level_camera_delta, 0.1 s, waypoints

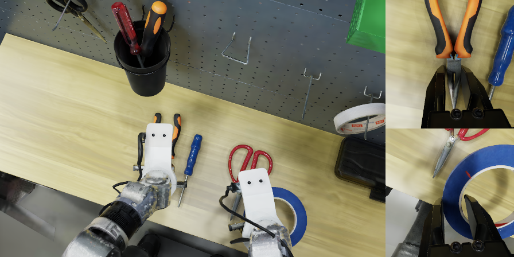R 110 883 45, -5 97 24, 98 0 20, 24. L -60 952 167, 3 91 40, 100 0 -7, 18. Camera 964, 0 97 25, 100 0 0

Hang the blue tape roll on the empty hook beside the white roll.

R500495505506502500476 L500498500500499500482
